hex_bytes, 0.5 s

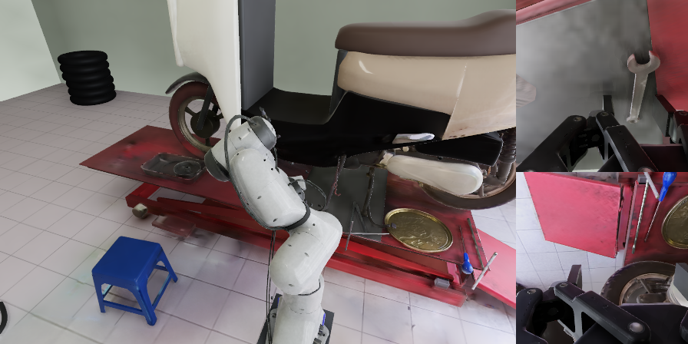R 918 503 576, 17 87 46, -93 -2 37, 89. L 195 885 1102, 42 78 46, -74 1 67, 44. Camera 900, 0 54 84, 100 0 0

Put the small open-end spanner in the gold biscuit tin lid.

8008008008008008000008068098008008008007E7
